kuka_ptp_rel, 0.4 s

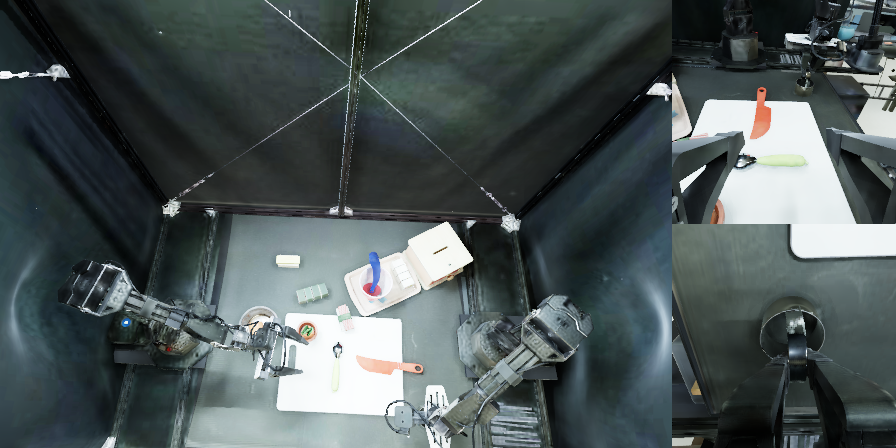R joints 44 -3 37 -2 56 46, -202 -261 70, 1 -1 -100, 100 1 1, 8. L joints -13 -19 61 -10 -26 2, -71 93 180, -17 -94 -29, -98 14 12, 64. Camera -189 37 1257, 42 -2 -91, 3 -100 3

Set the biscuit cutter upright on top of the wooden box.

R: PTP_REL {A1 -10.36, A2 -14.93, A3 3.62, A4 0.42, A5 11.01, A6 -6.21}
R: GRIP(0.0)
